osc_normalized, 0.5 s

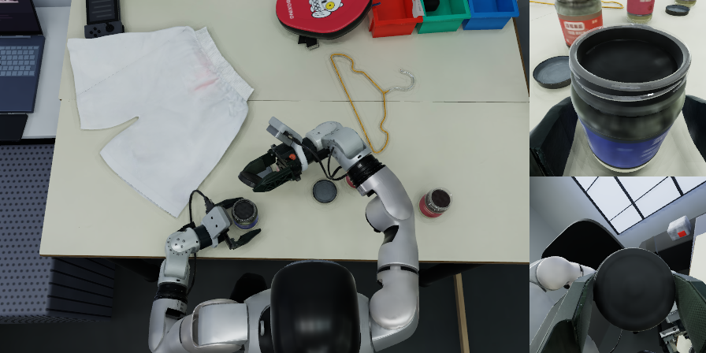R 258 89 251, -49 87 5, 67 42 -61, 55. L 243 107 36, 46 -84 -27, -88 -48 1, 75. Camera -17 58 1109, 31 1 -95, -1 -100 -1

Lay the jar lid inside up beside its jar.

[0.058, 0.059, -0.044, 0.039, 0.458, -0.116, 0.67, -0.021, 0.092, 0.446, -0.077, -0.109, 0.042, -0.86]
